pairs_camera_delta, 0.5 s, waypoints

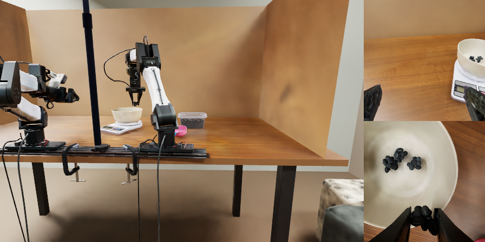R -255 -96 1197, -3 96 26, 96 -5 28, 21. L -547 -111 1054, 23 7 97, 97 5 -23, 96. Camera 290, 0 -98 -20

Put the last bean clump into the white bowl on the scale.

R: position x=-21 y=+37 z=+13 rotation rx=+0.7 ry=+1.0 rz=-0.2 grip=-1 | L: position x=+0 y=+0 z=+0 grip=+1
